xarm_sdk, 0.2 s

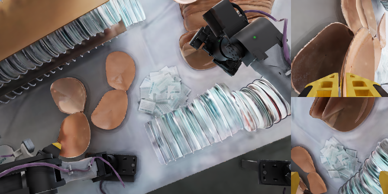R 336 -38 231, 25 27 -93, -51 -78 -36, 92. L 54 490 94, 75 -20 -63, 43 -57 70, 4. Camera 54 20 932, 21 18 -96, 4 -98 -17
right.set_servo_cartesian([336.5, -38.1, 231.5, -158.6, -3.1, -34.4])
right.set_gripper_position(841)
left.set_servo_cartesian([53.7, 489.5, 93.6, 132.2, -20.0, 57.7])
left.set_gripper_position(38)

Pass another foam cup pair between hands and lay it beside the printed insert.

right.set_servo_cartesian([336.3, -37.8, 231.5, -158.6, -3.1, -34.4])
right.set_gripper_position(850)
left.set_servo_cartesian([33.8, 503.3, 106.9, 126.6, -16.5, 65.7])
left.set_gripper_position(0)
